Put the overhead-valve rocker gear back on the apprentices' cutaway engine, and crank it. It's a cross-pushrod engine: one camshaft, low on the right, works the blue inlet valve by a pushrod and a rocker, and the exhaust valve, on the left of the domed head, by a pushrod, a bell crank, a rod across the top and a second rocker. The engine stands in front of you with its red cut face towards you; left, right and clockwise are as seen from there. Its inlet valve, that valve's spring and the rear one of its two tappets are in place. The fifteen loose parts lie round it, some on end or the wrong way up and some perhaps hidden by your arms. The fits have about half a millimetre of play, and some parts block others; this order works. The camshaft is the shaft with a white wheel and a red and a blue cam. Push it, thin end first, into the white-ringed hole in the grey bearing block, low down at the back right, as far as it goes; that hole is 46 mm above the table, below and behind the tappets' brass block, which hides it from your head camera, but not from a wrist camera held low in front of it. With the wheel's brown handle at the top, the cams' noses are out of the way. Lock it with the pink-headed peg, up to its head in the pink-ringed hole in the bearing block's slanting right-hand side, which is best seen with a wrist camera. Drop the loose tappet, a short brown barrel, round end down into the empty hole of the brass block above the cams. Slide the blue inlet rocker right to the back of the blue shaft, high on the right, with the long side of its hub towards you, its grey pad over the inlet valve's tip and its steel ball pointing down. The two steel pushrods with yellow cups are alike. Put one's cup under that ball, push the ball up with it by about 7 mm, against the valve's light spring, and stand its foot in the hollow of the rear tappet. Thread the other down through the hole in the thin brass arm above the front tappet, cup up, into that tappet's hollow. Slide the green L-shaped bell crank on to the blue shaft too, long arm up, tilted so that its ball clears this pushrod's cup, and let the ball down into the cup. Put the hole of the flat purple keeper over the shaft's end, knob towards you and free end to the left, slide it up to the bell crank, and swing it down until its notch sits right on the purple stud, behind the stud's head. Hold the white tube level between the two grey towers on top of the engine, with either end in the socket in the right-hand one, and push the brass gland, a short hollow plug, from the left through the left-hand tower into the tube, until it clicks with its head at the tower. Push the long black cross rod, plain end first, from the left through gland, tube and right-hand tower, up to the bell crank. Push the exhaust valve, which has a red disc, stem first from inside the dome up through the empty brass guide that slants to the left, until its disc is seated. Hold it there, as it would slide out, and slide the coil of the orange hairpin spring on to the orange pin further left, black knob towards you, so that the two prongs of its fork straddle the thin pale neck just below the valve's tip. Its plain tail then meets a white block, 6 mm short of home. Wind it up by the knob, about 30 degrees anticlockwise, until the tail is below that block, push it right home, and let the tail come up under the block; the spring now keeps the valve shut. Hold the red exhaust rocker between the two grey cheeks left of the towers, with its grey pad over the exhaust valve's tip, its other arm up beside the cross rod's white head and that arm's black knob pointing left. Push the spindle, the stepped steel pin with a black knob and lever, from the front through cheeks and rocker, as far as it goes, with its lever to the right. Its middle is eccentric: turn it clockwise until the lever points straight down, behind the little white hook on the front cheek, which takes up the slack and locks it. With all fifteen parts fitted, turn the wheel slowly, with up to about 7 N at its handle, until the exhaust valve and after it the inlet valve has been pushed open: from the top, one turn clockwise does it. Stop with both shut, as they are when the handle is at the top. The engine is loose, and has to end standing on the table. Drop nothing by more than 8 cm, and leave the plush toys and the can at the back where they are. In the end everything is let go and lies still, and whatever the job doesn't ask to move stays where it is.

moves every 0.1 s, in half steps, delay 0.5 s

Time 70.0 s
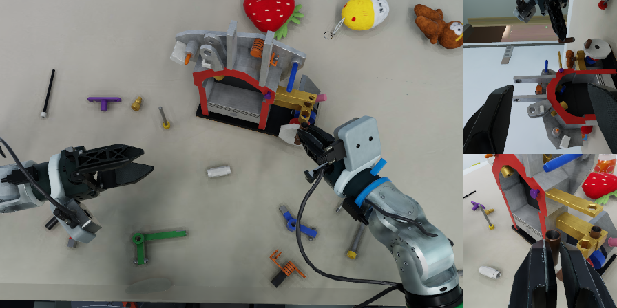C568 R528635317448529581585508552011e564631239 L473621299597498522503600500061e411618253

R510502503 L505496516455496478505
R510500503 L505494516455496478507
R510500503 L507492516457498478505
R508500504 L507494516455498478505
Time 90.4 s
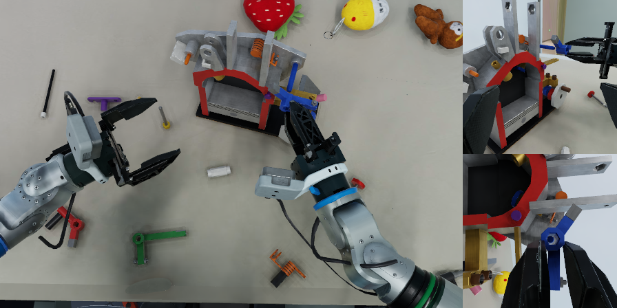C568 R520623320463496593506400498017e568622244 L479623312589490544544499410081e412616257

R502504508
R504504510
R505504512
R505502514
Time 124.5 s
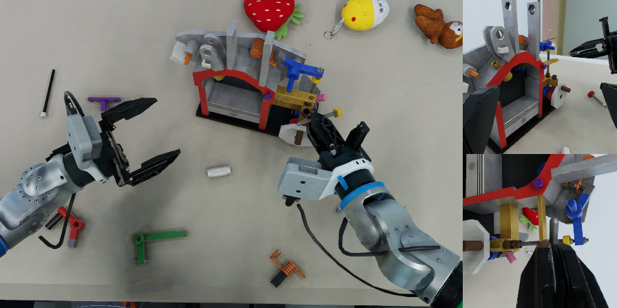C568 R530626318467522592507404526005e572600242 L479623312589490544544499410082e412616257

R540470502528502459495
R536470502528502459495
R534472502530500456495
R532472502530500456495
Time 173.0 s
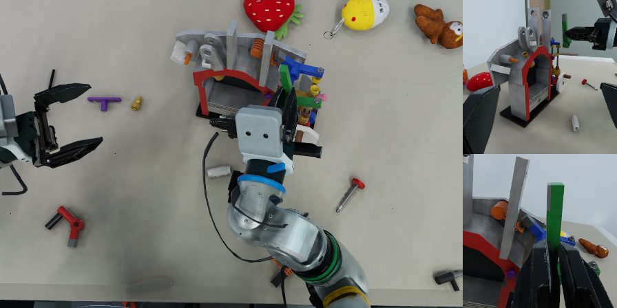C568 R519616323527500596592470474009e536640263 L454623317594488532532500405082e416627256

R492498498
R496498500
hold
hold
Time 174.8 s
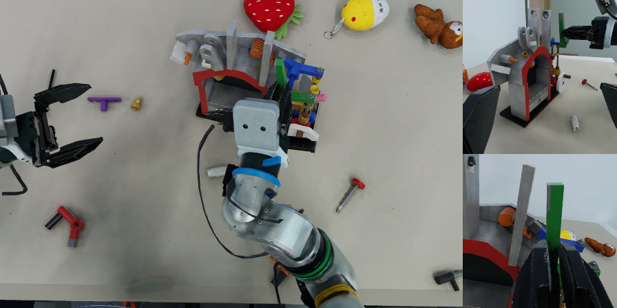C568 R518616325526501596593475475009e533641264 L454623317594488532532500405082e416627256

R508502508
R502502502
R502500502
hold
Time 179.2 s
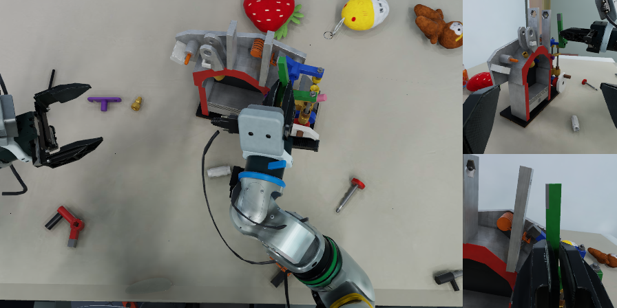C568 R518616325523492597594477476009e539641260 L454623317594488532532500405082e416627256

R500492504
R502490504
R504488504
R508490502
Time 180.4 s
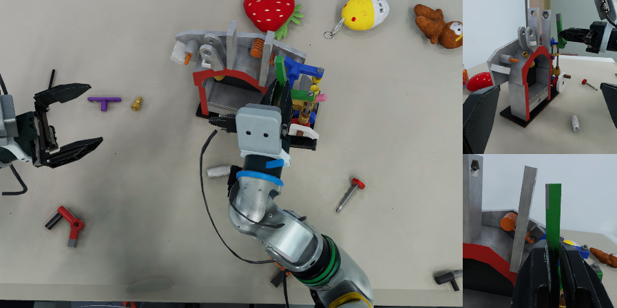C568 R518616326522492597594476477009e538641260 L454623317594488532532500405082e416627256

R510498507
R510498505
R508498506
R508498506
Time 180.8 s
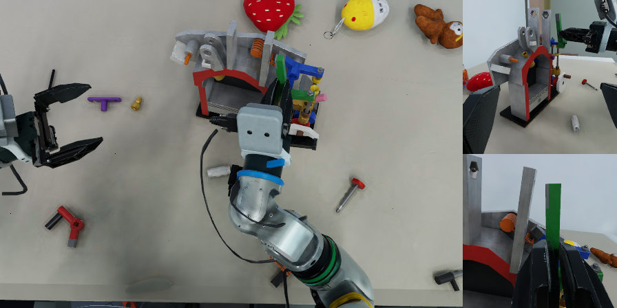C568 R518616326522492597595478477009e539641260 L454623317594488532532500405082e416627256

R508498504
R508498504
R508498502
R506498502
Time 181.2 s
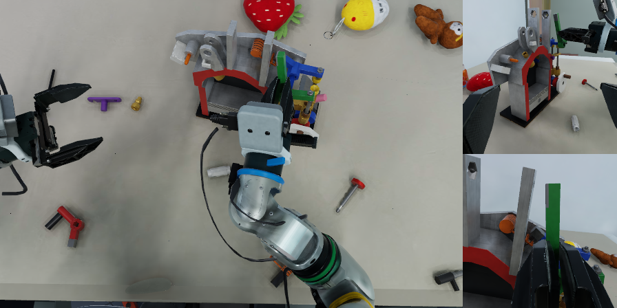C568 R518616327522492597595478476009e539641261 L454623317594488532532500405082e416627256

R506498502
R506498502
R506498500
R506498500
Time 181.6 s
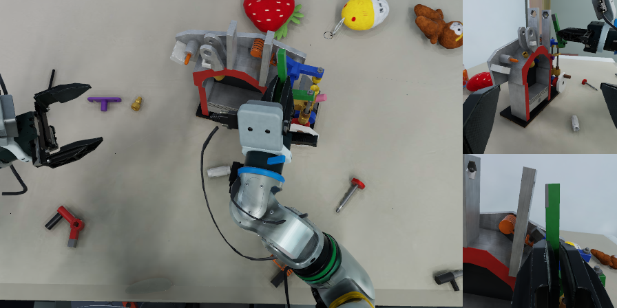C568 R518616327522492597595477477009e539641261 L454623317594488532532500405082e416627256

R506498500
R504500500
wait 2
R496500498
R496500498
R494502492
R493500486
R491500484
R487500485
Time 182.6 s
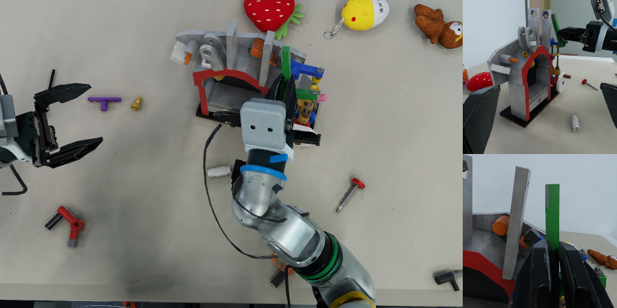C568 R519616328524491597594476475009e539641261 L454623317594488532532500405082e416627256

R487500483
R487500485
R489500489
R490500495
R490500497
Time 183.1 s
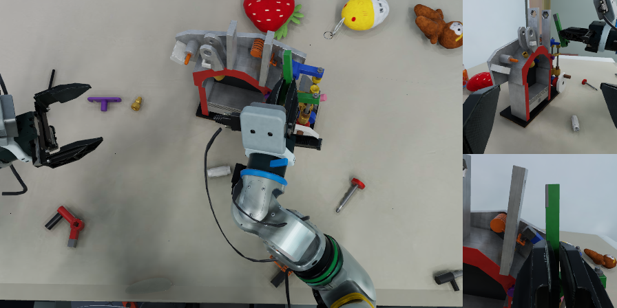C568 R520616326525491596593475474009e539641260 L454623317594488532532500405082e416627256

R490502499
R490500499
R492500498
R494500498
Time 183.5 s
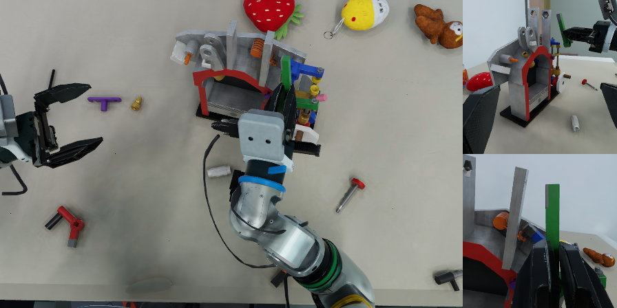C568 R519616324525491596593475474009e539642260 L454623317594488532532500405082e416627256

R494500500
R496502500
hold
hold
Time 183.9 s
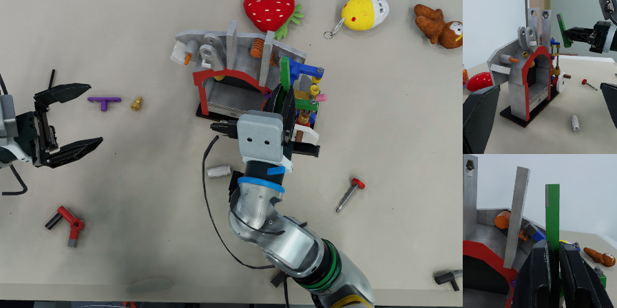C568 R519616324524491597593475474009e539642259 L454623317594488532532500405082e416627256

hold
R500500498508500498491
R500500496514498495491
R500498494518498493491
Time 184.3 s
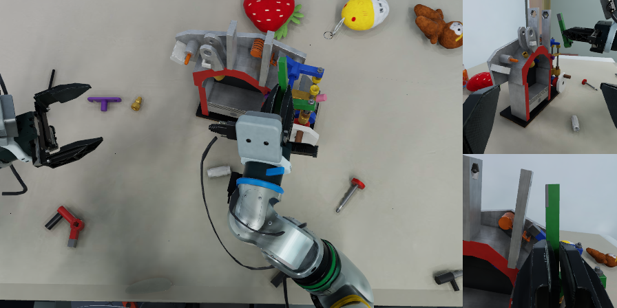C568 R518616323523491597594476475009e539642259 L454623317594488532532500405082e416627256

R500494494520498495491
R498494494520498495491
R500494494522498495491
R500496492522498493491
R500496492522498493491
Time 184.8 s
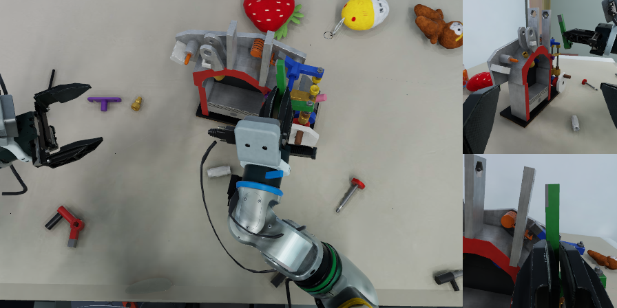C568 R518617323522487597594476476009e540642258 L454623317594488532532500405082e416627256

R500494494514498495491
R502494498508500498491
R504494506
R507496512
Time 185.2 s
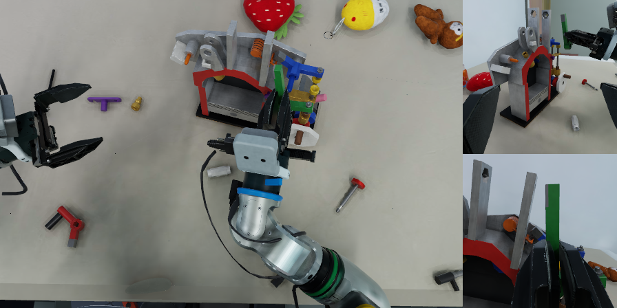C568 R517617322519475595594476475009e544642255 L454623317594488532532500405082e416627256

R509494518
R511494519
R509494514
R508496508
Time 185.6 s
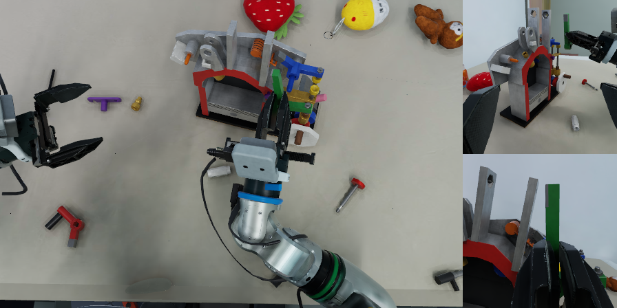C568 R517617322517470594594476475009e545642254 L454623317594488532532500405082e416627256

R506494506
R508494506
R508492508
R506490508
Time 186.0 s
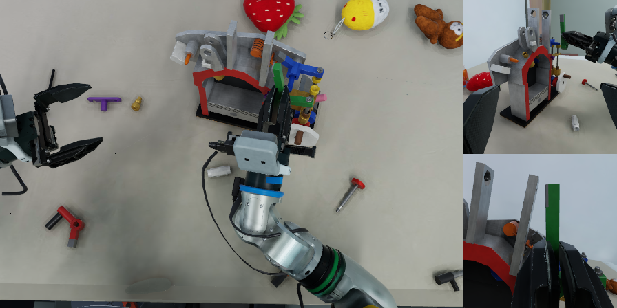C568 R517617324517469594594475475009e545641255 L454623317594488532532500405082e416627256

R508488506
R508490504
R510492501
R512494499
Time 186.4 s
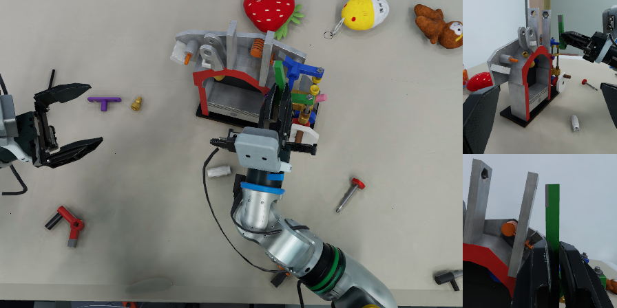C568 R518617325517469594594475475009e545641256 L454623317594488532532500405082e416627256

R512496499
R512500499
R508500502
R504502502
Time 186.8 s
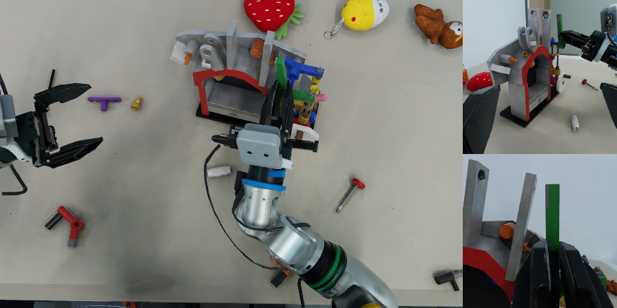C568 R518616326517469594594476475009e545641256 L454623317594488532532500405082e416627256

R500500504
R498500504
R498496504
R500492504
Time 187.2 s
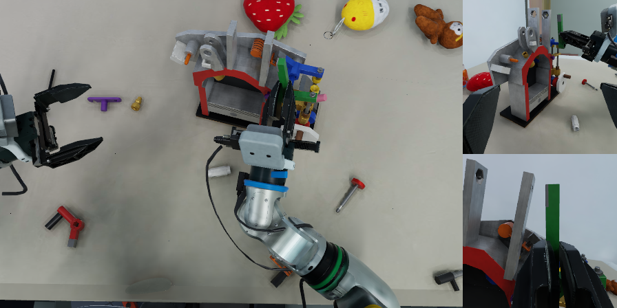C568 R518616326517469594594476475009e546641256 L454623317594488532532500405082e416627256

R502490504
R502486504
R506486502
R508484502
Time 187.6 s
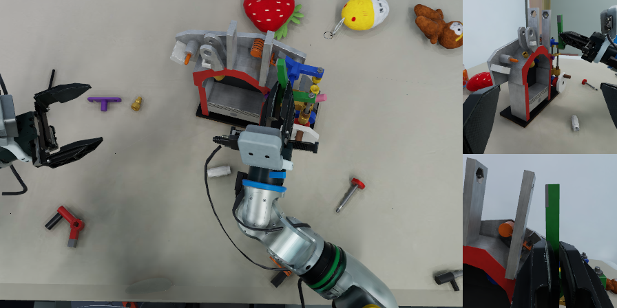C568 R518617326518469593594477474009e545641256 L454623317594488532532500405082e416627256

R510488501
R512492501
R512494503
R510494505
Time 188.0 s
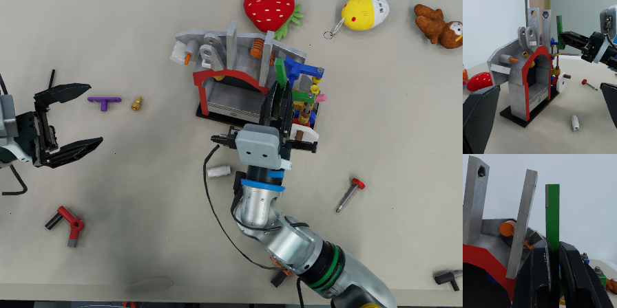C568 R518617326518470594593475474009e545641256 L454623317594488532532500405082e416627256

R510494509
R511494511
R510494509
R510494507
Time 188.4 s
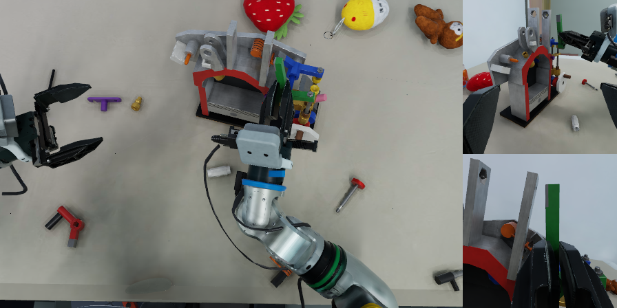C568 R518616326517470594594476475009e545641256 L454623317594488532532500405082e416627256

R510496505
R510496505
R510496503
R510496503
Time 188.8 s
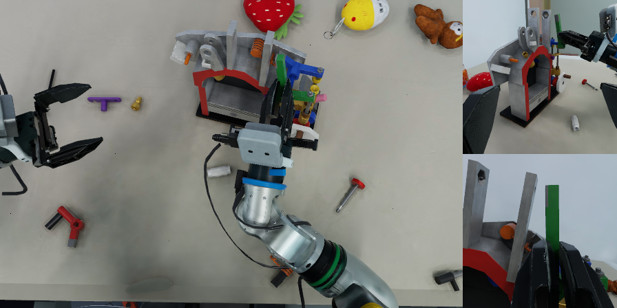C568 R518616327517469594594477475010e545641256 L454623317594488532532500405082e416627256

R510496503
R510496503
R508496504
R508496504
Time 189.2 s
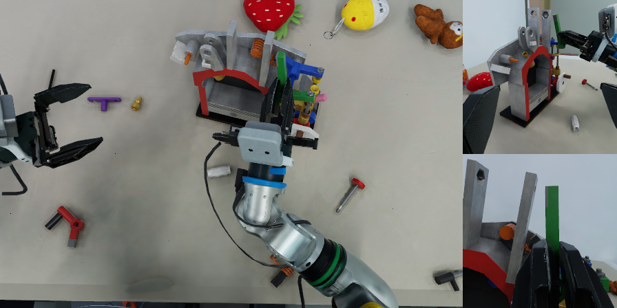C568 R518616327517469593594477475009e545641256 L454623317594488532532500405082e416627256

R508496504
R508496504
R508496504
R508496504
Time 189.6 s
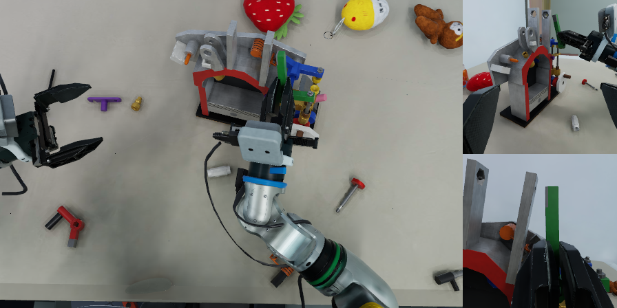C568 R518616327517469594594476475009e545641256 L454623317594488532532500405082e416627256

R508496504
R508496502
R508496502
R506496496
R505496490
R503496488
R499494482
R495494480
R493496480
R495496488
R498498492
R498498494
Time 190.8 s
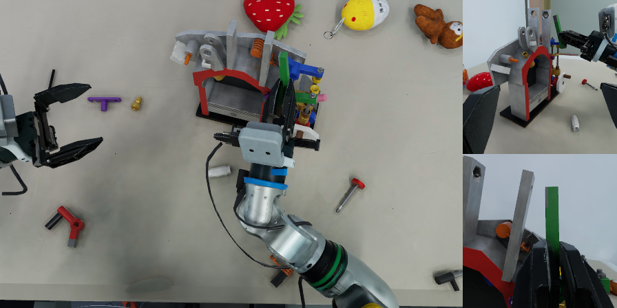C568 R519616326518469593593475474009e546641256 L454623317594488532532500405082e416627256

R498498494
R500496496
R500496496
R500498496
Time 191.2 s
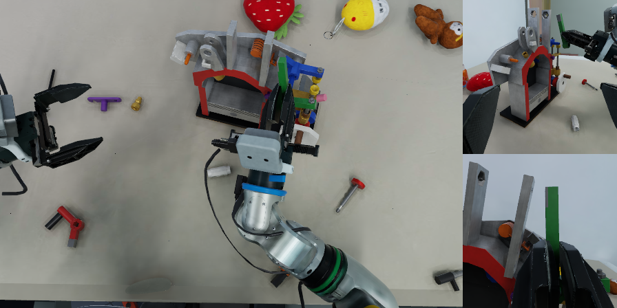C568 R518616324518469593593475474009e546641255 L454623317594488532532500405082e416627256

R500498498
hold
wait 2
R498498498508498500491
R498498496514496497491
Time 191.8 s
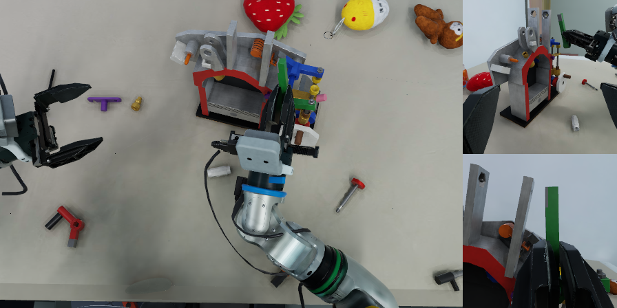C568 R518616324518469593593475474009e546641255 L454623317594488532532500405082e416627256

R498502494518494493491
R496502494518494493491
R496500494518494493491
R496500494518494493491
R498502496512496495491
R496504498506498498491
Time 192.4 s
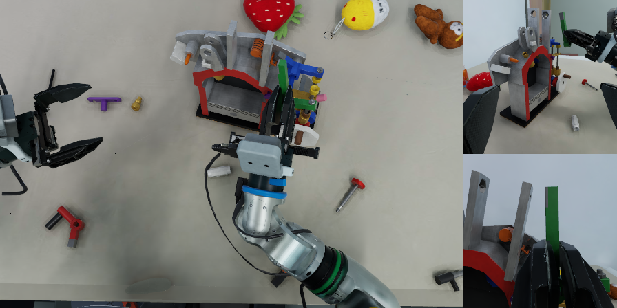C568 R518615323517463592593476474009e546641254 L454623317594488532532500405082e416627256

R500504508
R503504514
R505502518
R505502520
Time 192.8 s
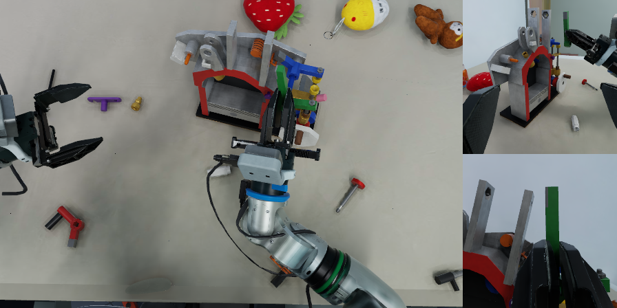C568 R518615322512453587593476474009e548641253 L454623317594488532532500405082e416627256

R505502516
R502502510
R502502508
R502502510
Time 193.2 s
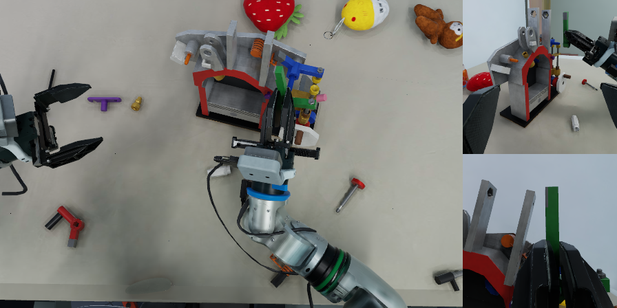C568 R518615323511451586593475474009e548641254 L454623317594488532532500405082e416627256

R502500510
R503500512
R504498508
R504498506
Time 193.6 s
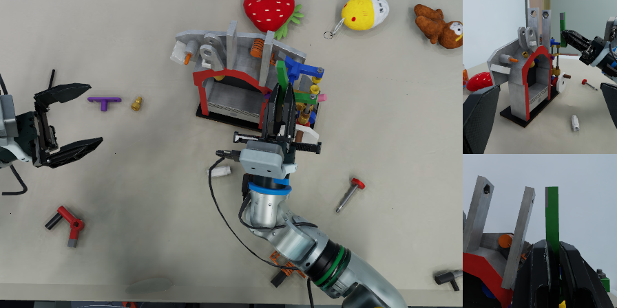C568 R518615324511451586593475474009e548640255 L454623317594488532532500405082e416627256

R504500504
R506500504
R506502504
R506504504
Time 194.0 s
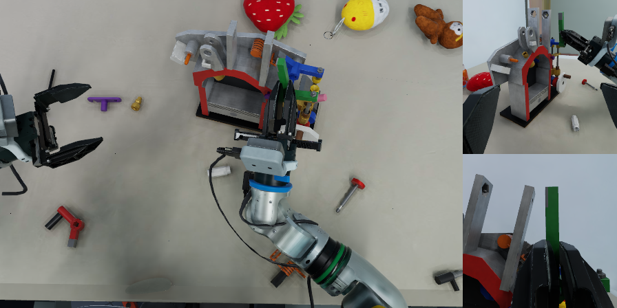C568 R518615325511451586593475474009e548640255 L454623317594488532532500405082e416627256

R506506504
R504506504
R502504504
R500504506
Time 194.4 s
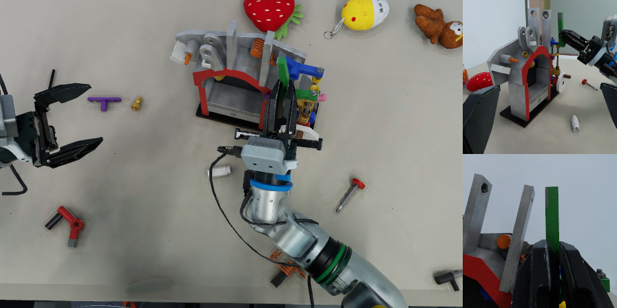C568 R518615325511451587593475474009e548640255 L454623317594488532532500405082e416627256

R500504506
R498500504
R500498504
R500496502
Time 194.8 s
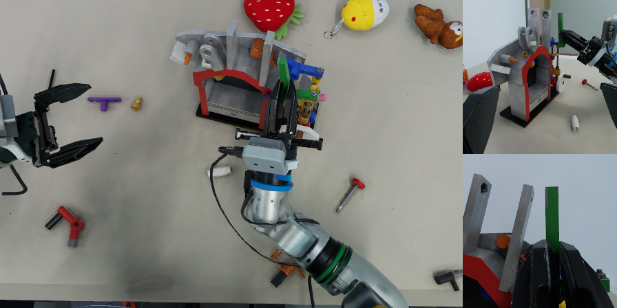C568 R519615326511451586594476475009e548640255 L454623317594488532532500405082e416627256

R502496502
R504496502
R506498502
R506500502
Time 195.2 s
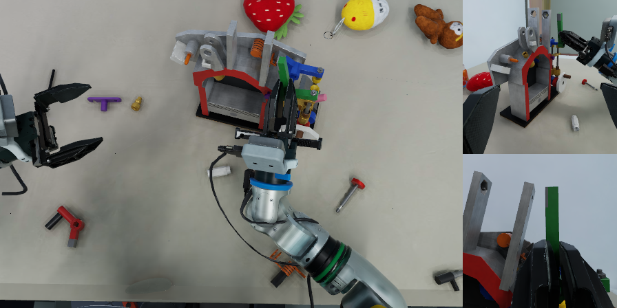C568 R519616326511451587593475474009e548640255 L454623317594488532532500405082e416627256

R506500506
R506500508
R506502510
R507502512
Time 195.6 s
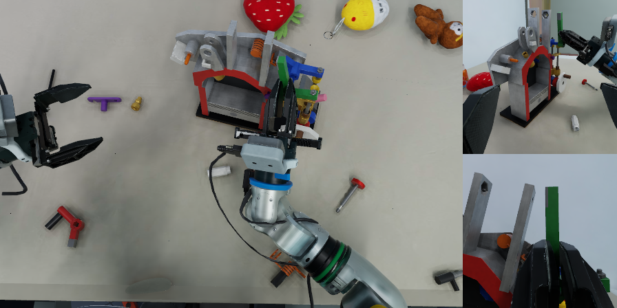C568 R518615326511451587593475474009e548640255 L454623317594488532532500405082e416627256

R506500510
R504500508
R504500506
R504500504
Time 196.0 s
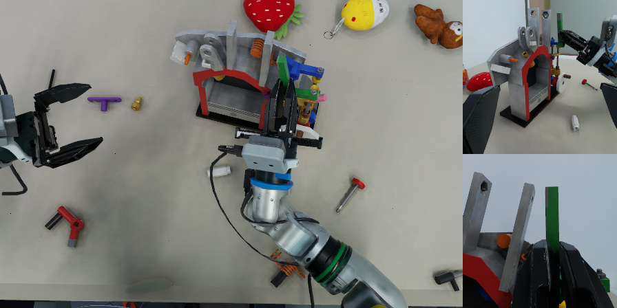C568 R519615326510451587593475475009e548640255 L454623317594488532532500405082e416627256

R504500504
R504500504
R504500504
R504500502
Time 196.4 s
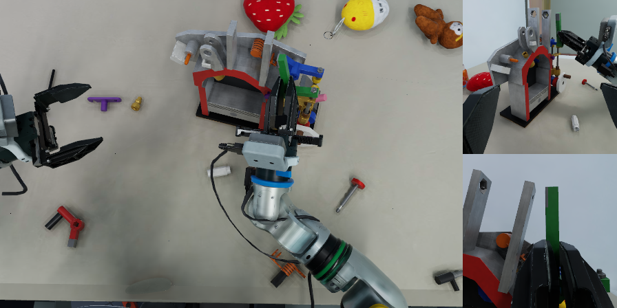C568 R519615327510451587593475475009e548640256 L454623317594488532532500405082e416627256

hold
hold
R504500506
R505500512
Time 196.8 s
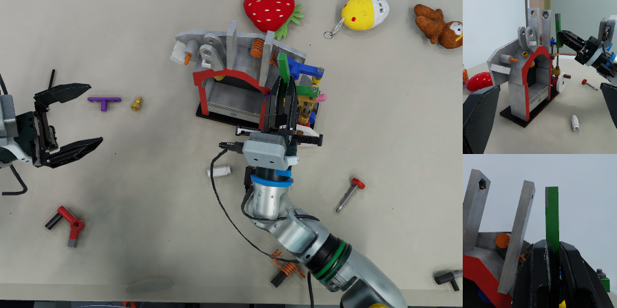C568 R519615327511451587594475475009e548640256 L454623317594488532532500405082e416627256

R507500518
R507500518
R505500512
R504500510
R505500512
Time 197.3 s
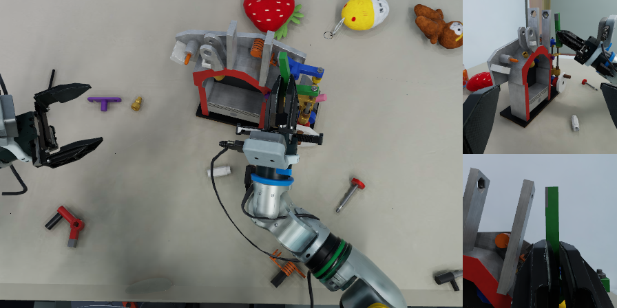C568 R519615328511452587593475474009e547640256 L454623317594488532532500405082e416627256

R502500510
R502500506
hold
hold
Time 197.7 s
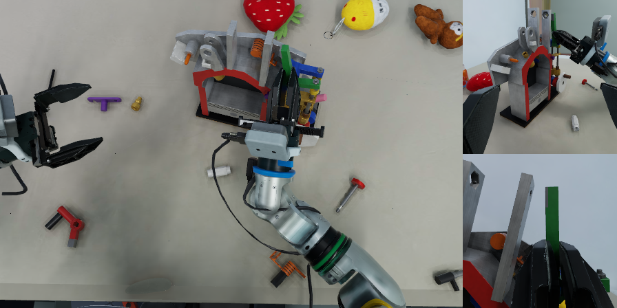C568 R520615331511451587593475474009e547639258 L454623317594488532532500405082e416627256

hold
R504500500502500510491
R506498500503500518491
R510498498505500526491
